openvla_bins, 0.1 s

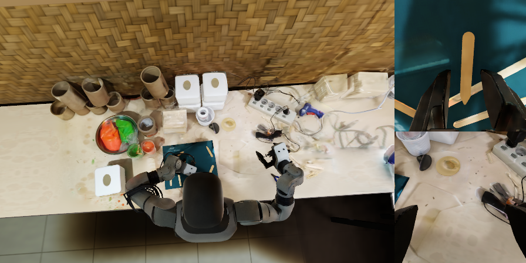R 297 75 908, -35 -51 79, 91 -38 16, 82. L -77 193 1067, 17 37 91, -35 89 -29, 29. Camera 1089, -1 -30 -95

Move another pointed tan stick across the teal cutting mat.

128 128 128 128 128 128 255 128 128 127 128 128 128 90
